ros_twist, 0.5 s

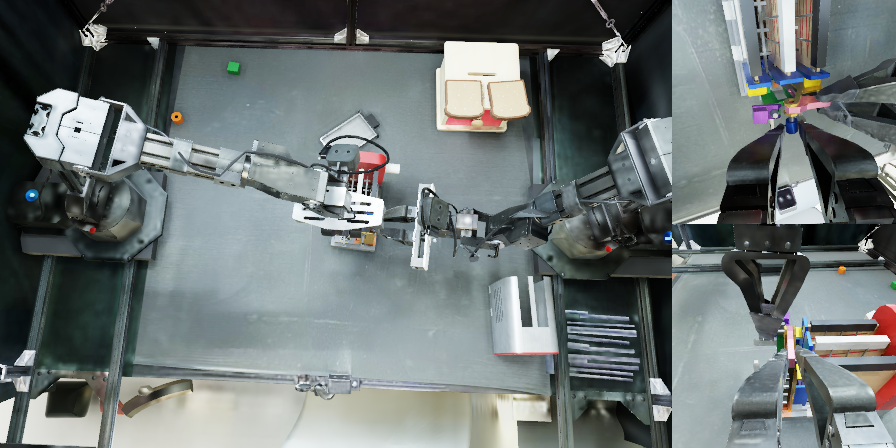R -30 -51 127, 10 97 -24, 99 -10 3, 5. L -48 -12 133, 0 -26 -97, -9 -96 26, 10. Camera -277 1 1035, 26 2 -97, 4 -100 -1

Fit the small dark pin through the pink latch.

right_twist: {linear: {x: 0.008, y: -0.003, z: 0.002}, angular: {x: 0.00, y: 0.00, z: 0.00}}
right_gripper: {position: 0.000}
left_twist: {linear: {x: 0.007, y: 0.000, z: 0.001}, angular: {x: 0.00, y: 0.00, z: 0.00}}
left_gripper: {position: 0.000}
